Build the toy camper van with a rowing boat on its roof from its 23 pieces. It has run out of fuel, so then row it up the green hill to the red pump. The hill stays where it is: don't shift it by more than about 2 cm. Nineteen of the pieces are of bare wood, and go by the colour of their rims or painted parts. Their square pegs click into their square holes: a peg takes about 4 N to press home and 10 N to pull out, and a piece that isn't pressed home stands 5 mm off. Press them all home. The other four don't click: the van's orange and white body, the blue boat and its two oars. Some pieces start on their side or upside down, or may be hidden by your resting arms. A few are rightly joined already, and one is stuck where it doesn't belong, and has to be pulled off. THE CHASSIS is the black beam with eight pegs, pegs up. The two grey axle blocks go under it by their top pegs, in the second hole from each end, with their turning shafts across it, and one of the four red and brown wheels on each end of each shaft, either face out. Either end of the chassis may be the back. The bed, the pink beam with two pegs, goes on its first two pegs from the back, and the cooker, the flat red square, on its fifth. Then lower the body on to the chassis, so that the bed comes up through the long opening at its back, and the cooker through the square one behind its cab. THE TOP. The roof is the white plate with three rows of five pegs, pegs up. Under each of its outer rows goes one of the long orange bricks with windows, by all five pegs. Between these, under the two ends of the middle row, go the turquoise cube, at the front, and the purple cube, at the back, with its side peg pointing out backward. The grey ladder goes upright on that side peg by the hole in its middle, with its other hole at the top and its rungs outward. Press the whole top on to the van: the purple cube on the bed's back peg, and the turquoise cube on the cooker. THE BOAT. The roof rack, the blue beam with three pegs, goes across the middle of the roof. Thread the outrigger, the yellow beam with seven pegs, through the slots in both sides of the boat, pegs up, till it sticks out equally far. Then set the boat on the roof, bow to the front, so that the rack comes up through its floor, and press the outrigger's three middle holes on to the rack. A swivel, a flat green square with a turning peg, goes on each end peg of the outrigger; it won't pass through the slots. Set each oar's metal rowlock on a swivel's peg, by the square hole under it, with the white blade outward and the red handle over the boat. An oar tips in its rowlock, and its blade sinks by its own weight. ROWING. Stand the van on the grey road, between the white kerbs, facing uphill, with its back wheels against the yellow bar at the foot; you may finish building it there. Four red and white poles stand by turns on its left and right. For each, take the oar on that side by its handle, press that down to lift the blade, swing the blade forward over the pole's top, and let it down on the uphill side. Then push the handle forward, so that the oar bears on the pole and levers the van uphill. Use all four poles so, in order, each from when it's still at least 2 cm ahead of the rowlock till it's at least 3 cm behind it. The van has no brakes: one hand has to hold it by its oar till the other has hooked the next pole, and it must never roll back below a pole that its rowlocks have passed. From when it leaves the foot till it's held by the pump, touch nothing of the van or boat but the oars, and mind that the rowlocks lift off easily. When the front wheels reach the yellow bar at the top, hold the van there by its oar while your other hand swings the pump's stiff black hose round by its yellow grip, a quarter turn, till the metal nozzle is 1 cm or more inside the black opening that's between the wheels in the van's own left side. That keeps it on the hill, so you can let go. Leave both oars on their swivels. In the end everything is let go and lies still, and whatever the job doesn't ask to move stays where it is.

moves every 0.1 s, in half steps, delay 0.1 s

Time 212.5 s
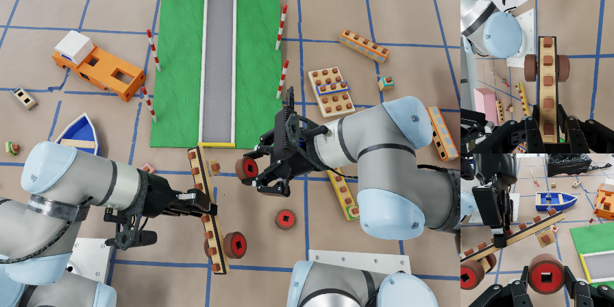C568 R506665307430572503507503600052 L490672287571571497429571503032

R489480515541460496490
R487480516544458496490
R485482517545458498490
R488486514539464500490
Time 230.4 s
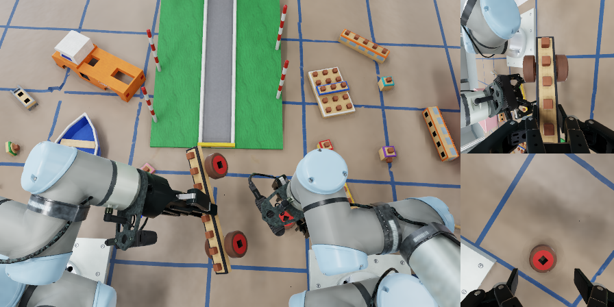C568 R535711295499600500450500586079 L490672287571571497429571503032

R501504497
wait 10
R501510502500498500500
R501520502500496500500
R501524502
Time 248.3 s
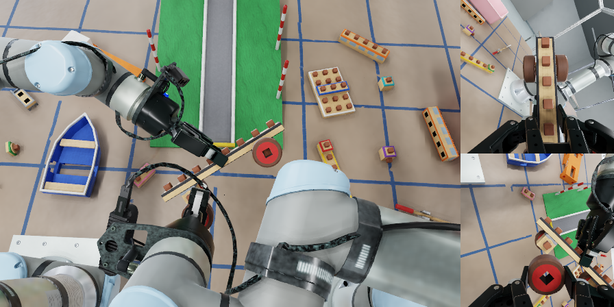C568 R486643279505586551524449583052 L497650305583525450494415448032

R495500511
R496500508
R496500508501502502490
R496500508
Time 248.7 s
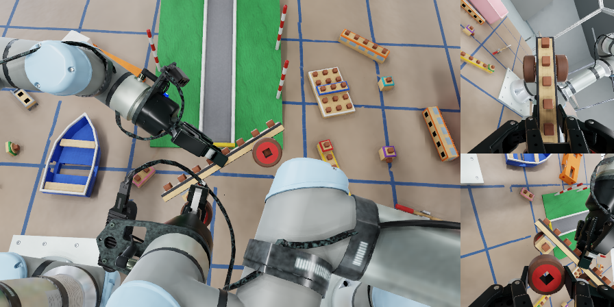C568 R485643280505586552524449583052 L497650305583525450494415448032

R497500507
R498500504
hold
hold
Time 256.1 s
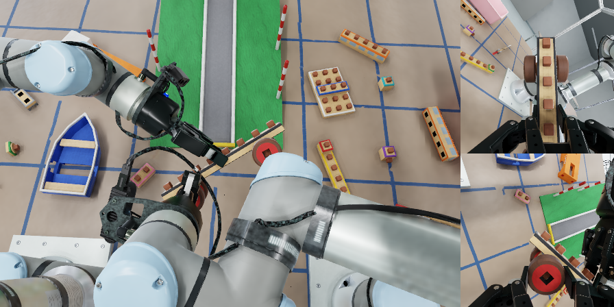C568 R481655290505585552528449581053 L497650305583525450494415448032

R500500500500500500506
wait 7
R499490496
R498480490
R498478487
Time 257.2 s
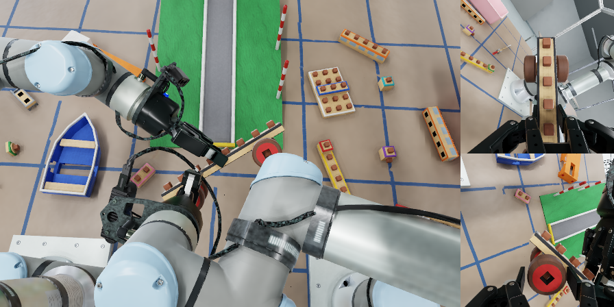C568 R481655290505585552527449581062 L497650305583525450494415448032

R497470482
R498466480
R497460478
R498464480
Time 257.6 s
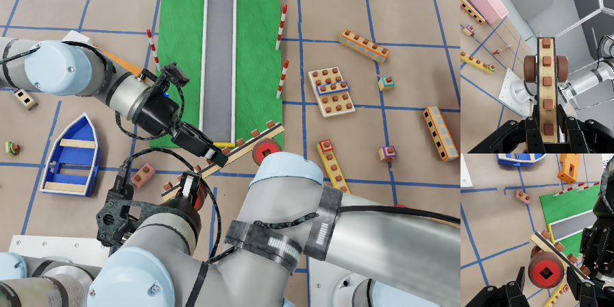C568 R481652288506585552527449581062 L497650305583525450494415448032

R497462478
R497462478
R497470482
R499478488
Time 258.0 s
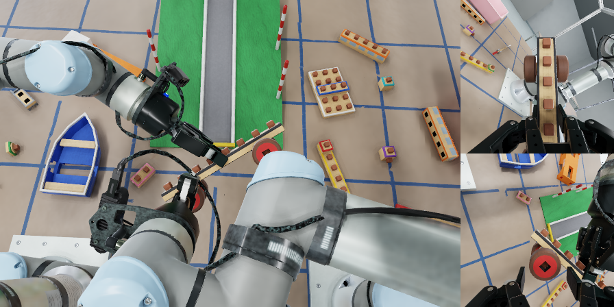C568 R481648286506585552527449581062 L497650305583525450494415448032

R500486493
R499492496
R501496497
hold
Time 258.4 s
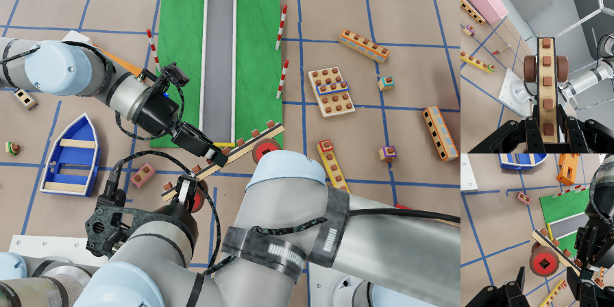C568 R481646284506585552527449581062 L497650305583525450494415448032

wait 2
R499486496 L499496503501502502490
R499476491 L499490506
R498466487 L500484510504504502490
R499468488 L500486510504504502490
R501464487 L498490511504508502490
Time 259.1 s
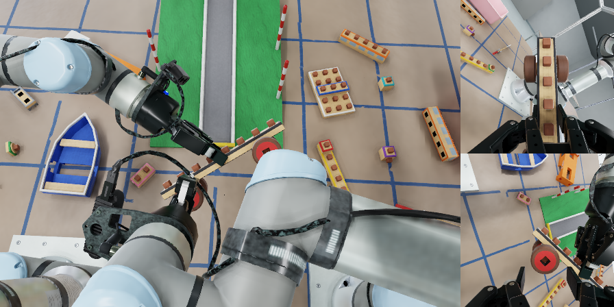C568 R481643283505585552527449581062 L497649306582526450494415447032

R503462486 L499494513505510504490
R504458485 L497498514505512504490
R506456484 L499500516506514505490
R505454482 L499500516506514505490
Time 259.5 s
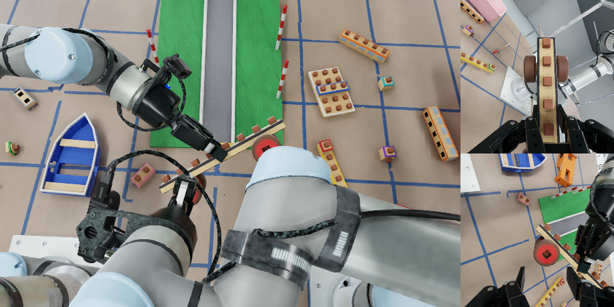C568 R481639282505585552527449581062 L497648307580528447493416446032

R505454482 L499502516506514505490
R504462485 L499502513505510504490
R509462489 L499504516506512505490
R515464490498502501500 L498506518506514505490
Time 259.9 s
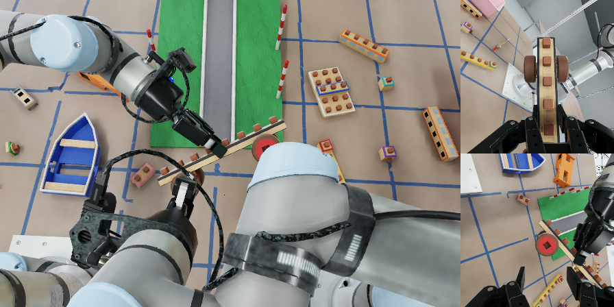C568 R482634280505585552527449581062 L497648309577531444492417444032

R520462491 L498508521509516506490
R522460490 L499510523509518506490
R525458490498504501500 L497510524509518506490
R525458490 L497510524509518506490
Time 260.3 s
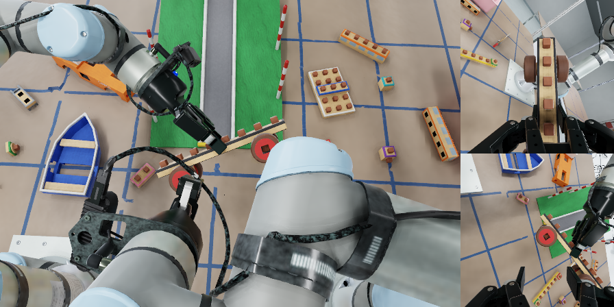C568 R484630279506585552528449581062 L497649311572535440491419442032

R521464492 L499510520508516504490
R527472496497506502500 L499510520508516504490
R532480500495508503500 L498512521509516506490
R539486504495510503500 L499512523509518506490
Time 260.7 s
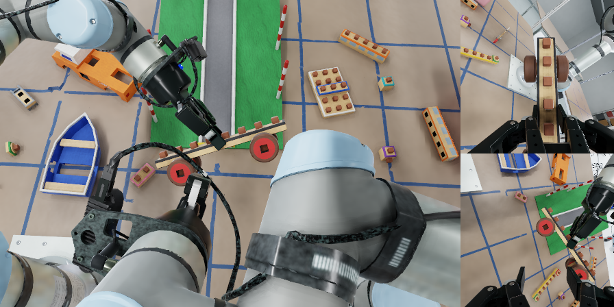C568 R487625278506586551530450581062 L496650314567538437488421440032

R545490508493512505500 L497514524511518505490
R547492509493512505500 L497514524511518505490
R547494509493512505500 L497516524511520505490
R536498507495508503500 L498512518508514504490
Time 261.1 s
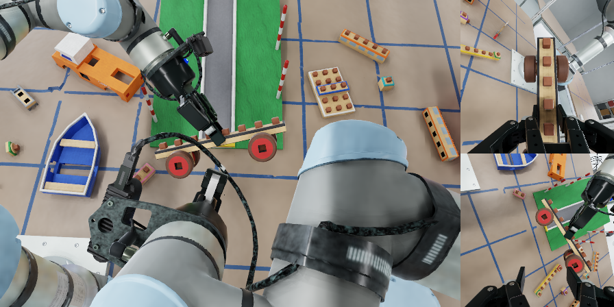C568 R491623278507587549534452581062 L496651317562542433486423438032

R536502509497508502500 L498512518508514504490
R537508511497510502500 L499510516508514504490
R539514514495510503500 L500512517508514504490
R542518515495512503500 L498512518509514503490
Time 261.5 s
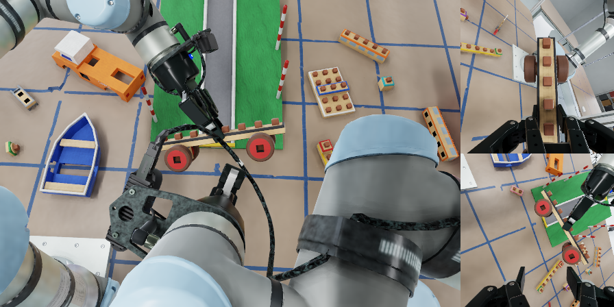C568 R496623280507588547538454580062 L496653319556546431483425436032

R543518516493512505500 L498512518509514503490
R541520517493512505500 L498512518508514502490
R543520519495512506500 L498512518508516502490
R541518517496512505500 L498512518508516502490
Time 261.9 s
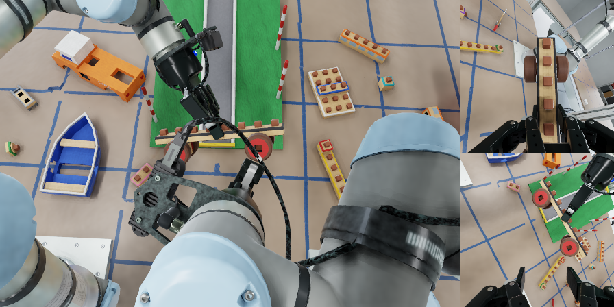C568 R501625281508589545543457579062 L495654321552549430481427435032

R540520519496512505500 L498512518508516502490
R539522517496512505500 L498512518509514503490
R539524517495510503500 L500514517509514503490
R538526520493510505500 L500514517509514503490
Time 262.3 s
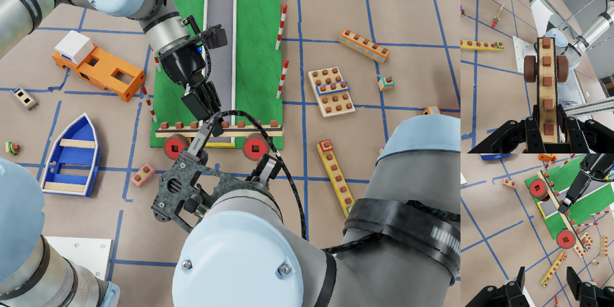C568 R506627284508590543547459578062 L495655323547552429477429433032

R538528520493512505500 L500514517509516503490
R538528520495512506500 L498514518508516502490
R538528520495512506500 L498514518508516502490
R537526518496512505500 L497512517508514502490
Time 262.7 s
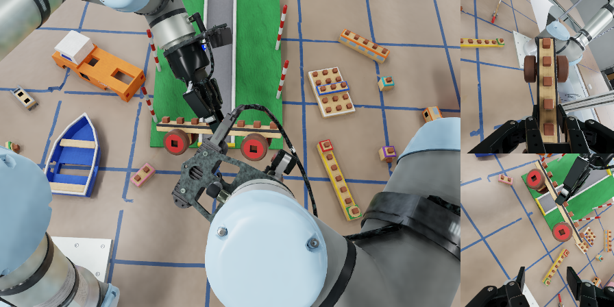C568 R511630286508591540552462576062 L495657325542555428474431432032

R535528519496512505500 L497514517508514502490
R535528519496512505500 L499514516508514502490
R535530519496512505500 L500514517508514502490
R535530519495512506500 L500514517508516502490
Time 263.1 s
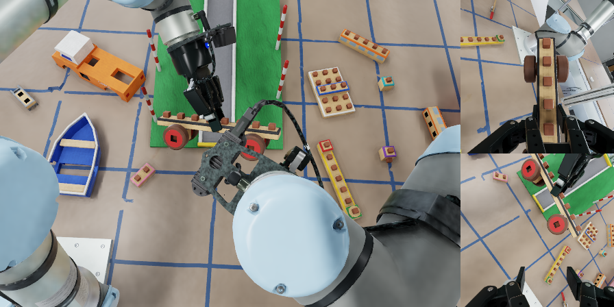C568 R515633288508592539556464574062 L494658327537558428470434431032

R535532519495512506500 L498514518510516500490
R535532519495512506500 L498514518510516500490
R534532520495510506500 L498514518510516500490
R534530520496510505500 L500512517508514502490
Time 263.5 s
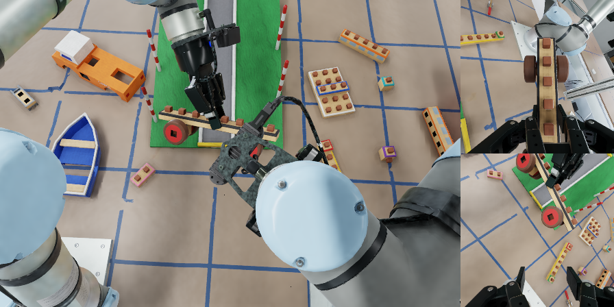C568 R519637290507593536561467572062 L494660329532561428466436431032

R534530520496510505500 L500512517508514502490
R534532520496512505500 L500514517508514502490
R533532519496512505500 L500514517510514500490
R533534519496512505500 L499514516510516500490
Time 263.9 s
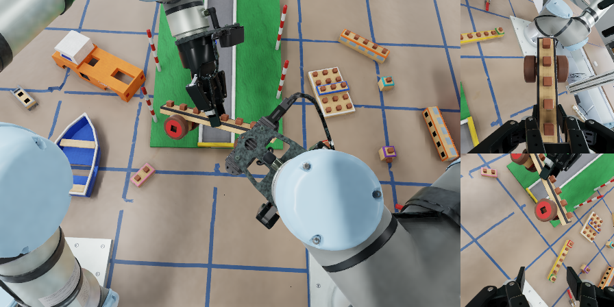C568 R523640293507594534565469570062 L494661331528564428462438431032

R531534520496512505500 L499514516509516499490
R532534522496512505500 L497514517509516499490
R532534522495512506500 L498514518509516499490
R531532520497512507500 L498514518509514499490
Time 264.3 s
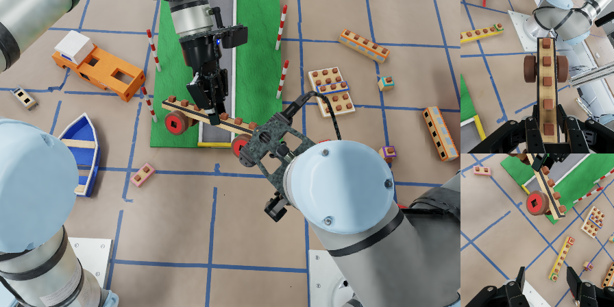C568 R527644295507594533569472567062 L494663333523566429458441431032

R531532520497510507500 L500514517510514500490
R531532520497510507500 L500514517509514499490
R531534520497510507500 L500514517509514499490
R531534520497512507500 L500514517509516499490
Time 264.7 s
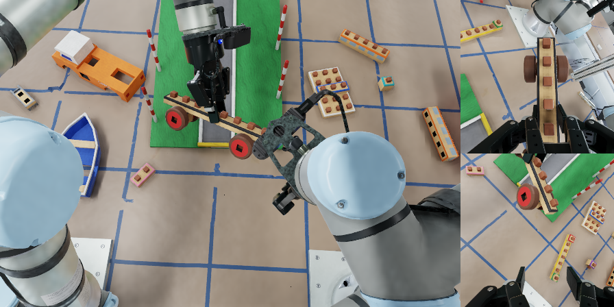C568 R531648298506595531573475564061 L493664335519569430454444431032

R531536520497512507500 L500514517509516499490
R531536520496512505500 L499514516509516499490
R532536522496512505500 L499516516509516499490
R529534521496510505500 L499514516509514499490
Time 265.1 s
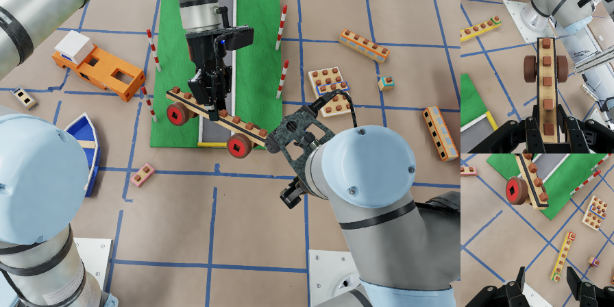C568 R535652300505595530576477561061 L493666337515571432449447433032

R529534521497510507500 L500514517509514499490
R529534521497510507500 L500514517509514499490
R529536521497510507500 L500516517509514499490
R529536521497512507500 L500516517509516499490
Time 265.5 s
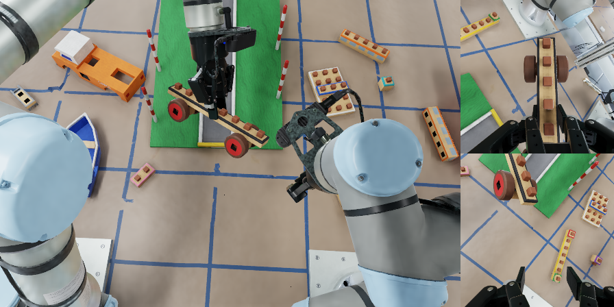C568 R538655303504596529579480558061 L493667339512574434445449434032

R529536521497512507500 L498516518509516499490
R529536521497512507500 L498516518510516498490
R529536521497512507500 L498514518509516496490
R528536519497510507500 L499514516508514497490
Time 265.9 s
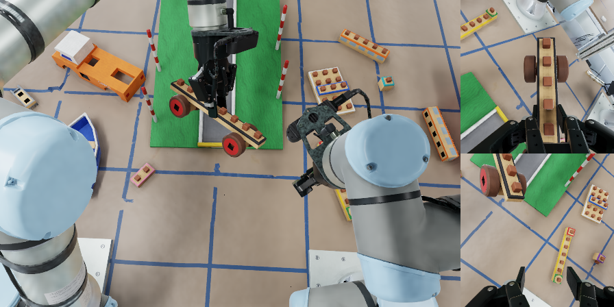C568 R542660305502596527582483554061 L493669341508576436440452435032

R528536519497510507500 L499514516508514497490
R528536519497510507500 L499514516508514497490
R528536519497510507500 L500516517508516497490
R526536521499510506500 L500516517509516496490
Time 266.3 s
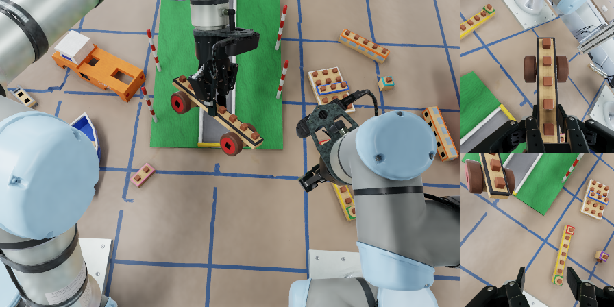C568 R545664307501596526585485550061 L492671343505578438436455438032

R526538521499510506500 L500516517509516496490
R526538521499510506500 L500516517509516496490
R528538522497510507500 L500516517509516496490
R526536521497510507500 L500516517508514497490
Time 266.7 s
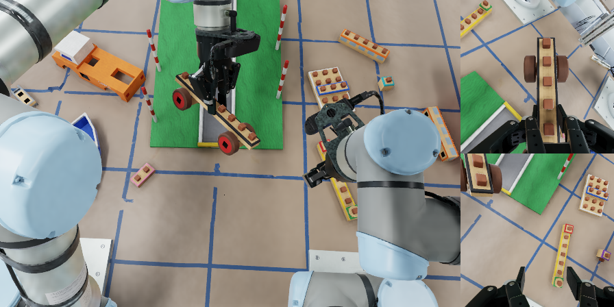C568 R548668310500597526587488547061 L492672345503581441431458440032

R526536521497510507500 L500516517508514497490
R526538521499510506500 L500514517508514497490
R526540521499510506500 L500516517508514497490
R526540521499510506500 L500516517509516496490
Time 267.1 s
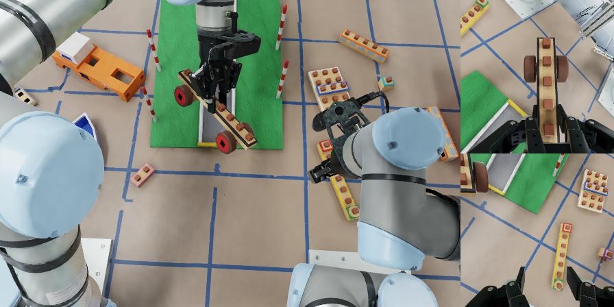C568 R552672312498597525590490543061 L492674347500582443428461443032

R526540521499510506500 L500516517509516496490
R526540521499510506500 L500516517508516494490
R526540521497508507500 L499516516507516495490
R525540519497508507500 L500516514507514495490
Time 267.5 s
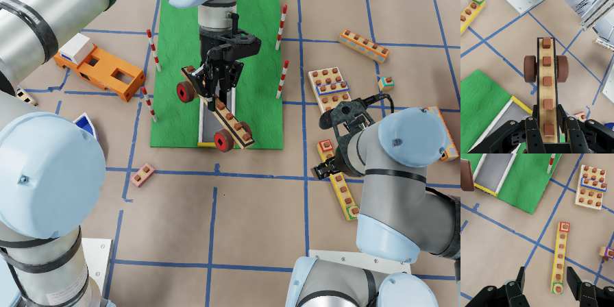C568 R555676315497597525592492539061 L492676349499585447423465446032

R524540520499508506500 L500518514507514495490
R523540518499508506500 L500518514507514495490
R524540520499508506500 L499518516507514495490
R524542520499508506500 L499518516507516495490
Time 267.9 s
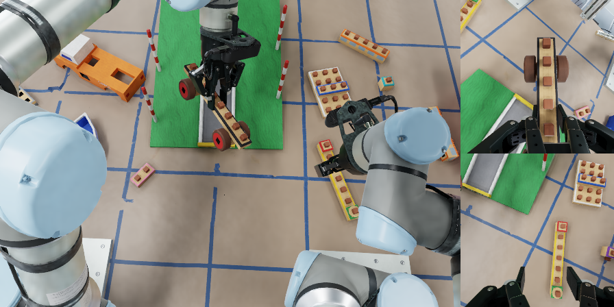C568 R558681317496597525593495536061 L492677351497586449420468450032

R524542520499508506500 L499518516508516494490
R524542520499508506500 L499518516508516494490
R524542520499508506500 L499518516508516494490
R523540518498508504500 L499518516507514495490
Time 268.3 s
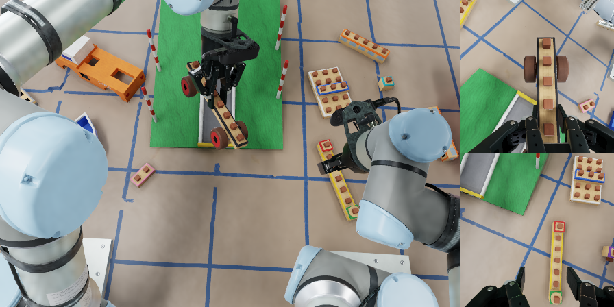C568 R561685320495597525594497533061 L492679353496588452416471454032

R521542520498508504500 L499516516507514495490
R520542518498506504500 L499516516507514495490
R520544518499506503500 L499518516507516495490
R520544518 L499520516505516494490
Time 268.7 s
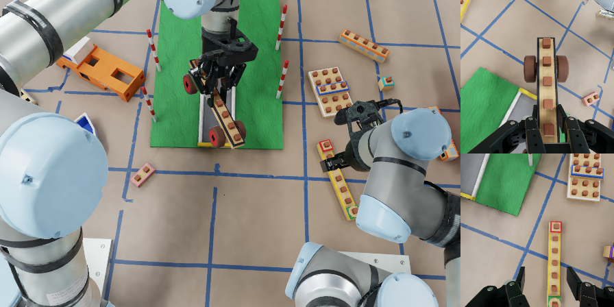C568 R563690322494597524595498530061 L491681355495589455413474458032

R520544518 L500520514505516494490
R520544518499504503500 L500520514507516493490
R520544518 L500520517507516493490
R518542519 L500518514505514494490
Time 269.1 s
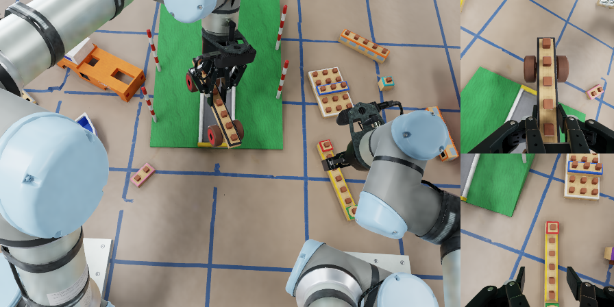C568 R566695324494597525596499529061 L491683357495591458410478463032

R517542517 L500520517507516493490
R515544519 L498520518507516493490
R514546517 L499524520507518493490
R514546517 L498526521509520492490
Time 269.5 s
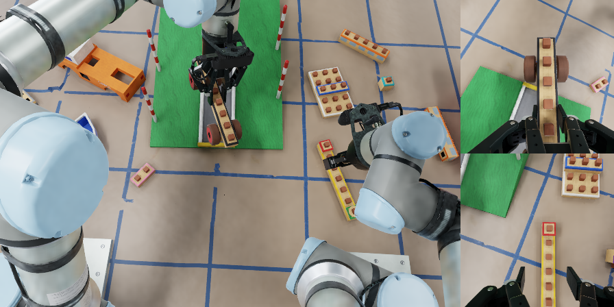C568 R568700327493597525596499528061 L491685359495592461407482469032

R514546517 L499526523509520492490
R511544516 L498526521507520493490
R509540513 L497528524508520490490
R505536511 L498530526508522490490
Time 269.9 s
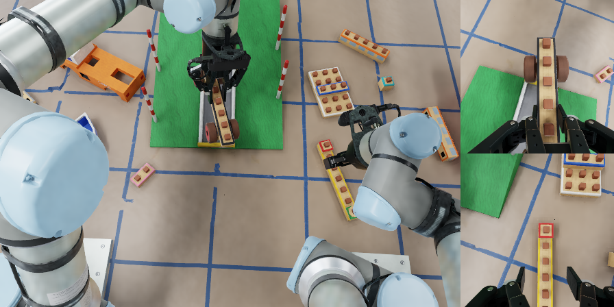C568 R569705329493597525596500528061 L491688361495593465404486476032

R504534509 L497532527506522488490
R503530508 L498532526506522488490
R502528506 L497532524506522488490
R501520504 L498526518506516491490
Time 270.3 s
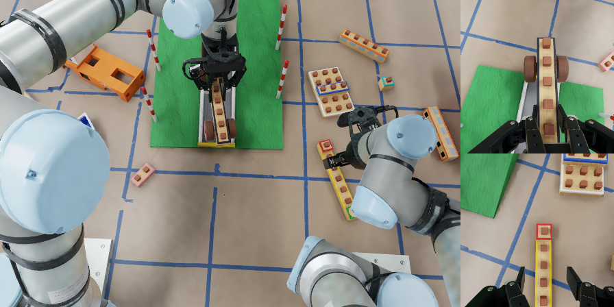C568 R570709330493597525596500528061 L491691364496595468402491484032

R499514503 L499524516504516492490
R498510501 L497522514504514492490
R497506499 L499522513503512493490
R499504498 L499522513503512493490
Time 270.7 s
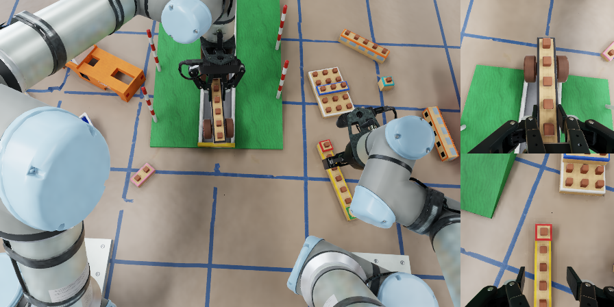C568 R570710331493597525596500528061 L491694366498595470401495491032

R499504498 L499520513504512495490
L498520511504510495490
L500518510504510495490
L498516508502508496490
